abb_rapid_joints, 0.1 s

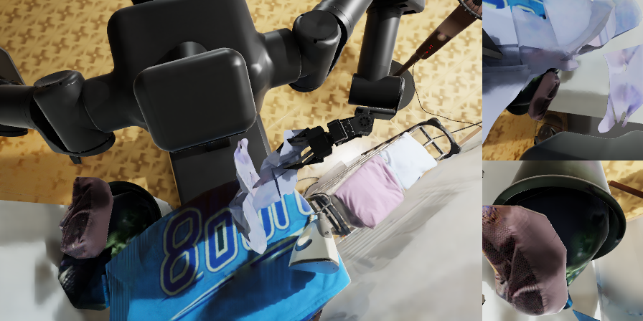R joints 47 -53 58 -62 6 -1 -76, -110 -496 -151, 80 -18 -58, 56 -13 82, 103. L joints 79 50 36 -143 30 -9 -56, 143 169 170, 8 -94 -34, -99 -10 5, 41. Camera 270 11 938, -20 6 -98, 27 96 0
T_ROB_R: MoveAbsJ [47.4,-53.2,58.0,-61.9,6.4,-1.4,-75.7], vmax, fine, tool0;
T_ROB_R: g_MoveTo 102.5;
T_ROB_L: MoveAbsJ [79.4,50.0,35.6,-142.7,29.7,-8.7,-56.0], vmax, fine, tool0;
T_ROB_L: g_MoveTo 41.1;

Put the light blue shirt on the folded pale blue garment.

T_ROB_R: g_MoveTo 103.2;
T_ROB_L: MoveAbsJ [81.9,47.7,38.7,-142.4,29.5,-8.6,-57.9], vmax, fine, tool0;
T_ROB_L: g_MoveTo 0.0;
